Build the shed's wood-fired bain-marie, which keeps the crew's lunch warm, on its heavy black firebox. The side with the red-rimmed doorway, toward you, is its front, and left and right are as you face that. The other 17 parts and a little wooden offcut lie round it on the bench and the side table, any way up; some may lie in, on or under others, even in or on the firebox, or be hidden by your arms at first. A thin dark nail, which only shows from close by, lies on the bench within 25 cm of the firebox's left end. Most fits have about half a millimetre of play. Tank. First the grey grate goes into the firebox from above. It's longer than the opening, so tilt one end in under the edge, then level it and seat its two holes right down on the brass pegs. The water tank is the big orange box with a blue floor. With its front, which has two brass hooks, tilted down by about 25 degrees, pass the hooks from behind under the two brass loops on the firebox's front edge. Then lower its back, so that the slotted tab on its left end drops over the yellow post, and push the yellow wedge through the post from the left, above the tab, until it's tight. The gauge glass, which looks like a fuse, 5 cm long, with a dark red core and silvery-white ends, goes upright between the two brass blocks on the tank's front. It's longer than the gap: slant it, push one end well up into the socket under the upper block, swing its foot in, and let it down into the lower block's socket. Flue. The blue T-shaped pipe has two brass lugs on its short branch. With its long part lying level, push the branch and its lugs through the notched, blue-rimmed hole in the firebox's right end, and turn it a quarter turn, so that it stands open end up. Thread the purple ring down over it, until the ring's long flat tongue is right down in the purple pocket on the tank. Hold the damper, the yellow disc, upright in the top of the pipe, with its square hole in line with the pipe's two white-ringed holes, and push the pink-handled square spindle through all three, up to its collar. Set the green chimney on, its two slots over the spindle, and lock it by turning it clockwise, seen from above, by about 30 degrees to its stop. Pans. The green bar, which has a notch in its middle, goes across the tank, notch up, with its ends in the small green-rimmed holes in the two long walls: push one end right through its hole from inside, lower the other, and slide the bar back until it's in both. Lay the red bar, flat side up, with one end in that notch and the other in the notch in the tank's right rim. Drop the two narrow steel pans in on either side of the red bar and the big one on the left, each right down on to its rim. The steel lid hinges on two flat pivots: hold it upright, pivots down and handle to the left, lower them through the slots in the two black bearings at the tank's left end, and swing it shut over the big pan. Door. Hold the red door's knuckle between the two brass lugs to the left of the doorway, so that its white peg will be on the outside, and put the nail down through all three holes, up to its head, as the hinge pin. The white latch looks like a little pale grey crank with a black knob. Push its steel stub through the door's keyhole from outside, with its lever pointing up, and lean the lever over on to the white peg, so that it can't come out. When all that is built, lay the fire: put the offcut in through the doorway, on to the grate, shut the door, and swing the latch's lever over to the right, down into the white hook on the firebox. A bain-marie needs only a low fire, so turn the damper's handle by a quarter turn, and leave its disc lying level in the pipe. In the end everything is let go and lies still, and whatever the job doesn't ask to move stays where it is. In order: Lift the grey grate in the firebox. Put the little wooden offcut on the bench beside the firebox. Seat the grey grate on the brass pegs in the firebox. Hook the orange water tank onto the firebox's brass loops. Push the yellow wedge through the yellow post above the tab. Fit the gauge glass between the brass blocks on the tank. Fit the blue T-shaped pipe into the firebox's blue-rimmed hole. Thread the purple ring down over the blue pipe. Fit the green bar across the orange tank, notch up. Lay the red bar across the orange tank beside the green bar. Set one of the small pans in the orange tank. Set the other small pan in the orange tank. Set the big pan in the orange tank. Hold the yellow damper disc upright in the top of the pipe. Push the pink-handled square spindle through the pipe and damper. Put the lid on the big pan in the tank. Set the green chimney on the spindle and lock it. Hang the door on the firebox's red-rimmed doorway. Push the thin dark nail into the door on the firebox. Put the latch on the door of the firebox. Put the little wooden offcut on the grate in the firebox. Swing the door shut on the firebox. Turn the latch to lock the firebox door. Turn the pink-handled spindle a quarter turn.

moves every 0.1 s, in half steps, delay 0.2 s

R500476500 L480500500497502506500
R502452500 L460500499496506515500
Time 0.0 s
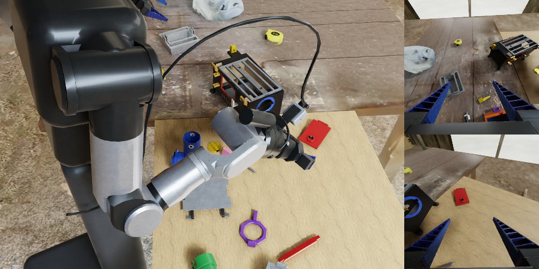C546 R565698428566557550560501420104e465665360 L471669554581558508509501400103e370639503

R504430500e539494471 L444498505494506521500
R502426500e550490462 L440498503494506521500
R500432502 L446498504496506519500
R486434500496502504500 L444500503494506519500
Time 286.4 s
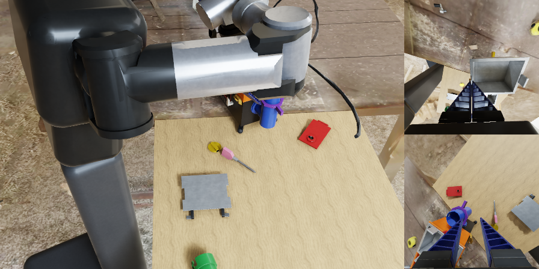C546 R540674446542590493438523425043e533595388 L502650518500600500591500542004e439586534

R495506495502512502500 L527510469
R491510491504522504500 L535520458
R491512491506524503500 L536522447500504498497
R489516491508528503500 L523532469
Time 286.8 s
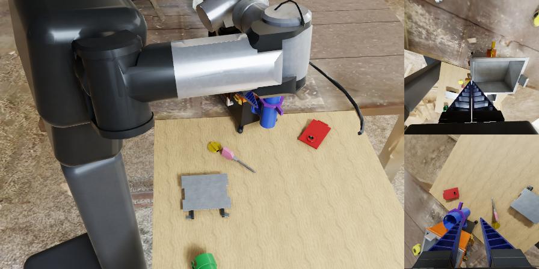C546 R539675445541591491430525433043e533594388 L508652511499600501591500542004e445586532

R485518490509532505500e500502498 L512544482e515508492
R485520490509534505500e500502498 L503530494e507500495
R487518489509534505500 L500504498
R485522490509534505500 L506492499
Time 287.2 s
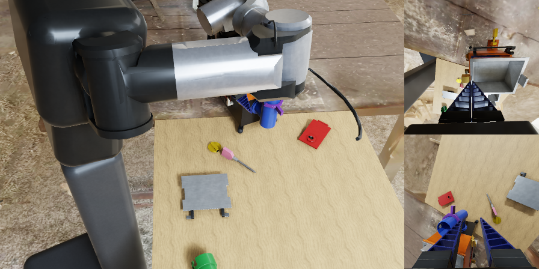C546 R536679442535593488415525454043e533596388 L512660503500600500591500540004e451589529

R483522492509536505500 L504496500
R481522494509534505500 L502496500
R481522496509534505500 L502496500
R480522498509534505500 L502496500
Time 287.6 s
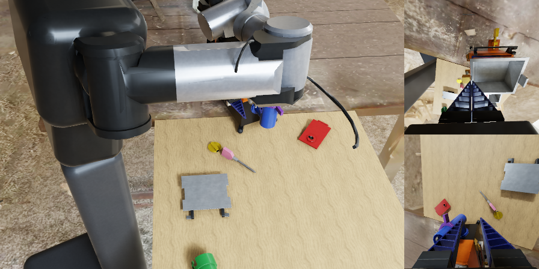C546 R533683440528595485405525480043e533599387 L513661503500600501592500540004e451589529

R480522500511534505500 L502496500
R480524500511534505500 L502496500
R478524501509534507500
R476526505509536507500
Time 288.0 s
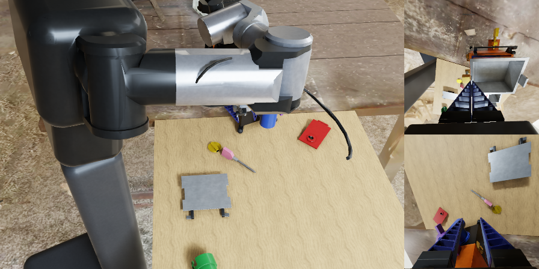C546 R528688439521597485403522507043e533603386 L513660503500600501592500540004e451588529

R477526507509536505500
R477528509509534505500
R475528511511534505500
R473530513511536505500
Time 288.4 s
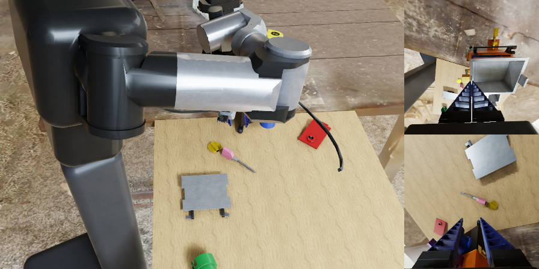C546 R524693440514598486406517530043e533607385 L513660503500600501592500540004e451588529

R471530513509534505500 Le502490496
R472530515509534505500e483562496 Le502490496
R472530517509534505500e457622481
R479520511507520505500
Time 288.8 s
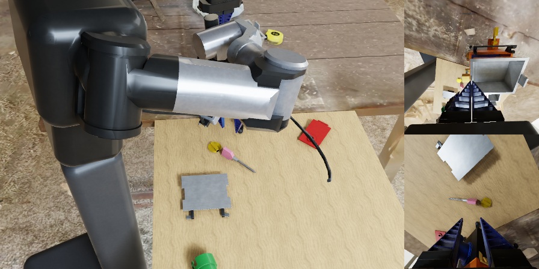C546 R518700442507599491419511557043e531615385 L513660502501600500592499540004e451587528

R479518509507520507500
R485518512506524503500
R477520509505522505500
R489512505502514504500
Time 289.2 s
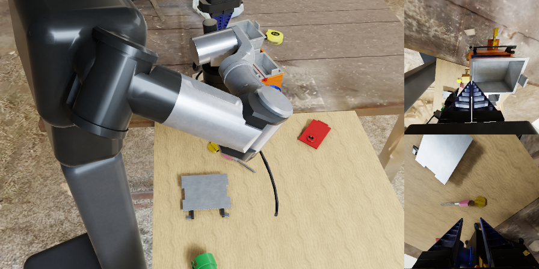C546 R514704445504600495430506571043e523632382 L513660503500600501592499540004e451587528

R493510505502512502500
R495510505504514502500
R490510503502512504500
R492508503502510502500
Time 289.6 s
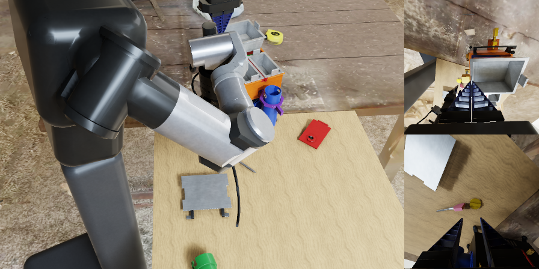C546 R511707447502600498438503578043e516643382 L513660503500600501592499540004e451587528

R493508505502508502500
R492508503502508502500
R496508502502510500500
R496506500502508502500
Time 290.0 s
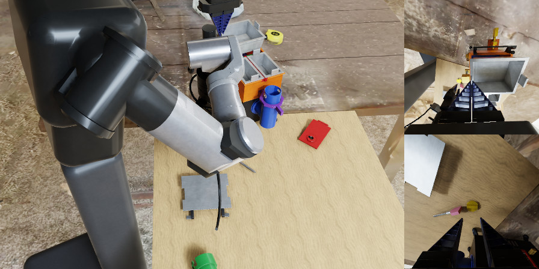C546 R509708447500600499443501582043e511648382 L513660503500600501592499540004e451587528

hold
hold
hold
hold
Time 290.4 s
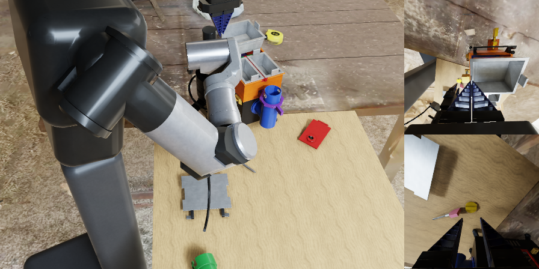C546 R508709448499600500446500584043e508650381 L513660503500600501592499540004e451587528

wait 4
L502504498496500502497
L502508498494500503497
L500512498
L500512500
L500512500
